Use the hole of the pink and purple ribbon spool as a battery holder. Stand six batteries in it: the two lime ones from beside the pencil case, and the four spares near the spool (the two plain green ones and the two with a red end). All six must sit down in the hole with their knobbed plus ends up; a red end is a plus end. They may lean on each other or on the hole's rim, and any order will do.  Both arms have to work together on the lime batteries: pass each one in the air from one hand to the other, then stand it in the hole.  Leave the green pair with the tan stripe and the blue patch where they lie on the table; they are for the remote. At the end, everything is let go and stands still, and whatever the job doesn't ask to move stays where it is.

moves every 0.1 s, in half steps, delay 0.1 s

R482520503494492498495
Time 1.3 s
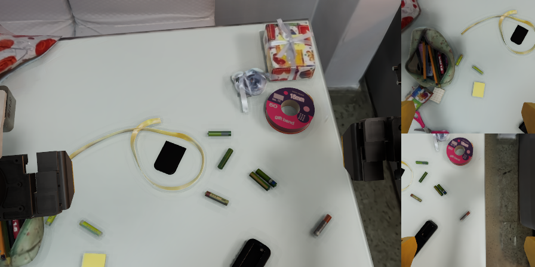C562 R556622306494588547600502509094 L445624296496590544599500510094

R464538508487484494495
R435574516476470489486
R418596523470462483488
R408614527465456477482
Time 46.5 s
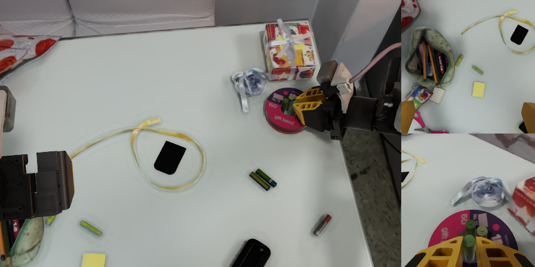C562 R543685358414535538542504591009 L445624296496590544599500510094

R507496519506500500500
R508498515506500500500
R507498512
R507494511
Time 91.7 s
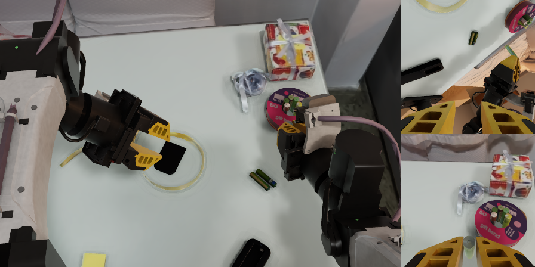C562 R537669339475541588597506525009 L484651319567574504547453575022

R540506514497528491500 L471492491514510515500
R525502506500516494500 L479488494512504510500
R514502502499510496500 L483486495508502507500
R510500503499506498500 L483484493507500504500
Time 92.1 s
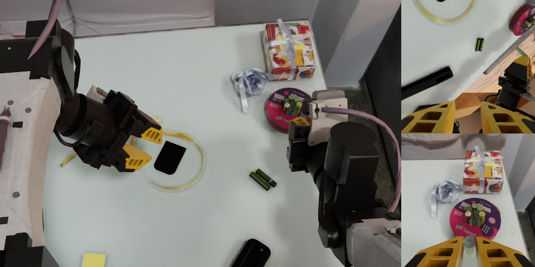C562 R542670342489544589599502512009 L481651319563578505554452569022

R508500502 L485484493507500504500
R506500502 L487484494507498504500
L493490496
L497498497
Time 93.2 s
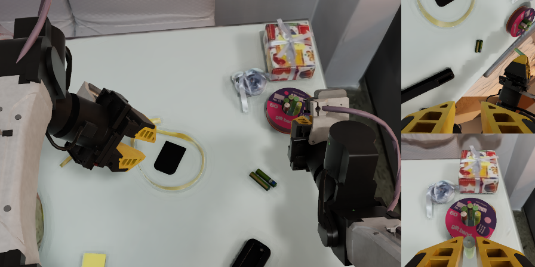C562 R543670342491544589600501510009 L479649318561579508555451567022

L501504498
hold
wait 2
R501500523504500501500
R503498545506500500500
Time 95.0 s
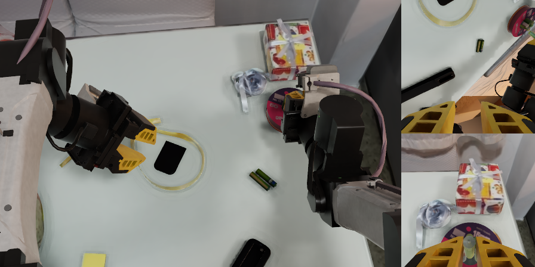C562 R542673356491540591600500509009 L479649318561579508555451567022

hold
R501496502
R503494503
R503496503
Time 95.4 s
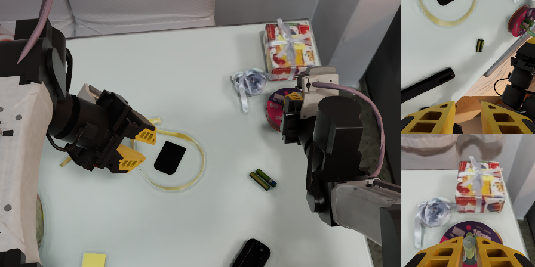C562 R542673356491540591600500509009 L479649318561579508555451567022

hold
hold
hold
hold
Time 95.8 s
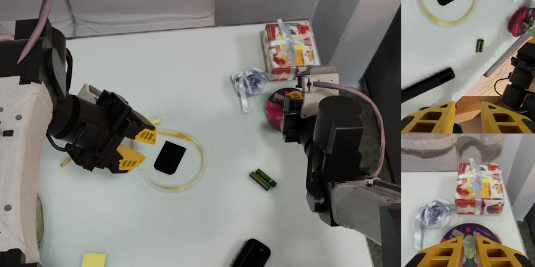C562 R543673357491539592600500509009 L479649318561579508555451567022

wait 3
R498508499496500499500
R498518499
R498528499494500498500
R498534499492500500500
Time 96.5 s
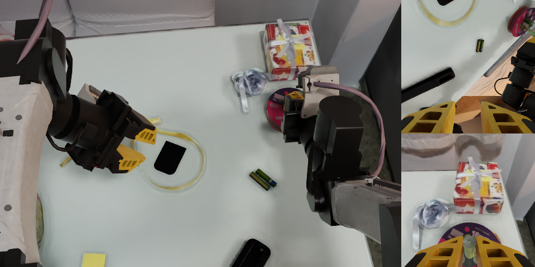C562 R543674357492540591600500509009 L479649318561579508555451567022

R498524499
R498516499
R498514501
R499518502498500499500
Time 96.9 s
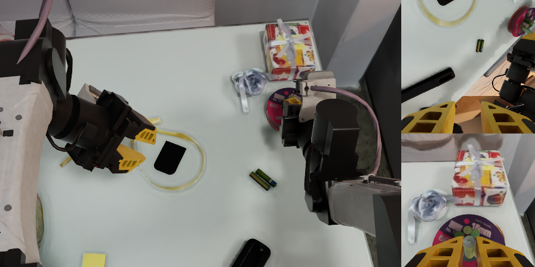C562 R543678357492542590600501509009 L479649318561579508555451567022

R498520499
R496518499
R493514502498498499500
R494516500
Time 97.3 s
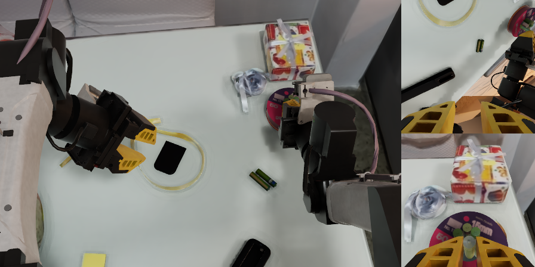C562 R543681357492543590600501509009 L479649318561579508555451567022

R494510500
R494504500
R494498500
R494498500
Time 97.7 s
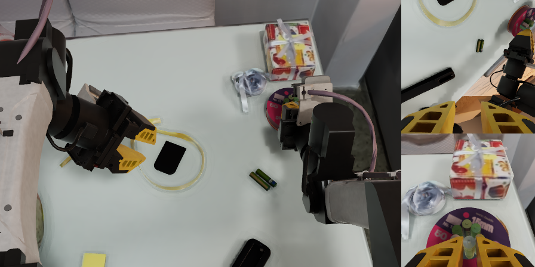C562 R543683357492544589600500509009 L479649318561579508555451567022

R494498500
R494498500
R494500500
R496500501
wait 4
R500500500500500500515
R500500500500500500515
R500502500498500499510
hold
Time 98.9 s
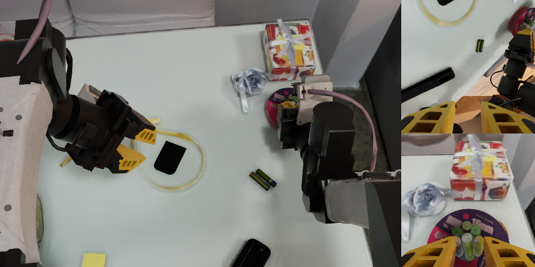C562 R543683357492544589600500509023 L479649318561579508555451567022

hold
R501504496
R500496485
R502488473
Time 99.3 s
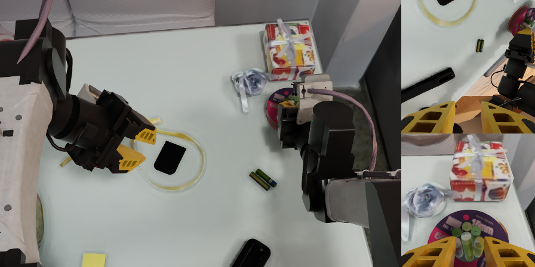C562 R543683357492544589600500509024 L479649318561579508555451567022

R507466456
R511442443
R510434440506502502500
R504446445508500500500
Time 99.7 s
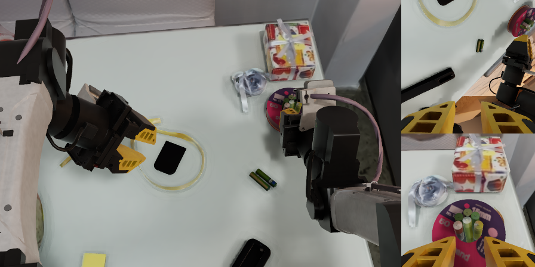C562 R543679352492546588600500509024 L479649318561579508555451567022

R505472447
R506488452
R504488457
R504486466
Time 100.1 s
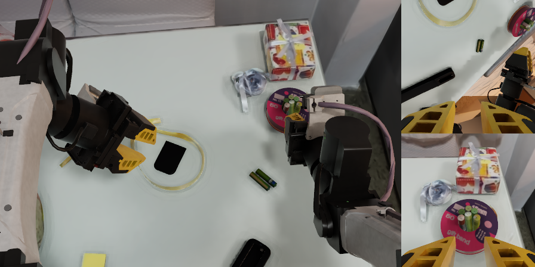C562 R544674345492544589600500509024 L479649318561579508555451568022

R503488470
R505492470
R505492470
R505490470
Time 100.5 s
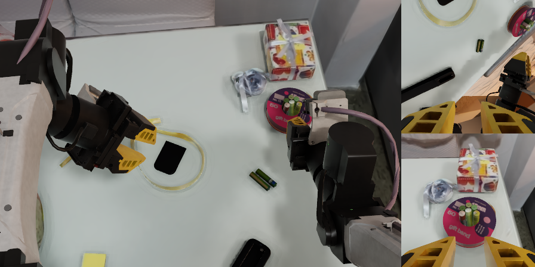C562 R544672343492544589600500509024 L479649318561579508555451568022

R505490470
R503496476
R504500480
R503502482
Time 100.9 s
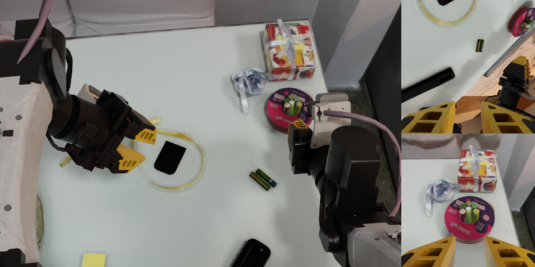C562 R544670341492544590600500509024 L479649318561579508555451568022

R503502484
R503502484
R503502484
R503500489
R502498494
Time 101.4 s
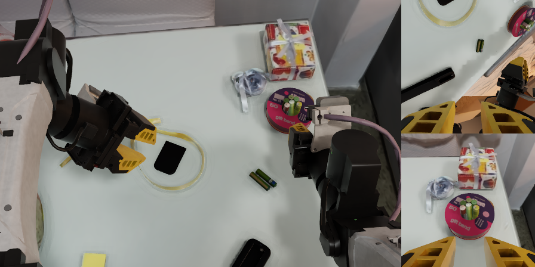C562 R544671339492544589600500509024 L479649318561579508555451568022

hold
hold
hold
hold
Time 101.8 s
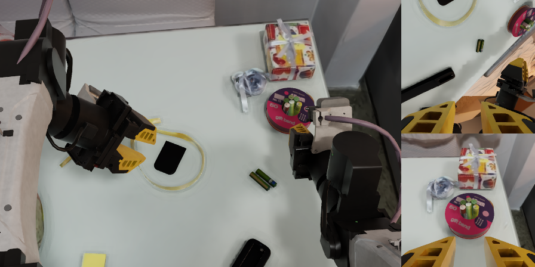C562 R544670339492544590600500509024 L479649318561579508555451568022

hold
hold
hold
hold
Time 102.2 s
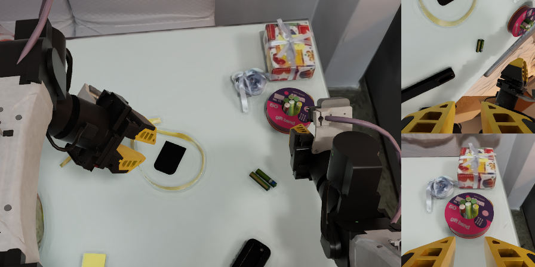C562 R544670339492544590600500509024 L479649318561579508555451568022

hold
hold
hold
hold
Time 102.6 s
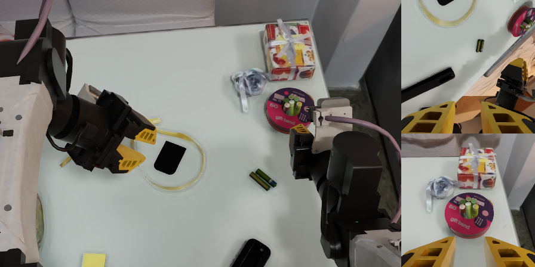C562 R544670339492544590600500509024 L479649318561579508555451568022

hold
hold
hold
hold
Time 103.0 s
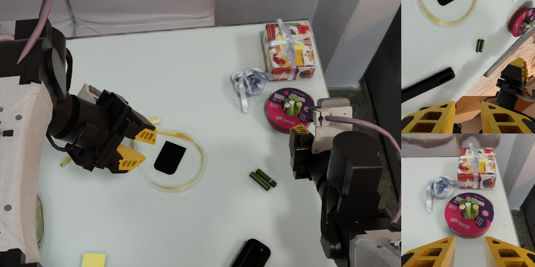C562 R544670339492544590600500509024 L479649318561579508555451568022

done
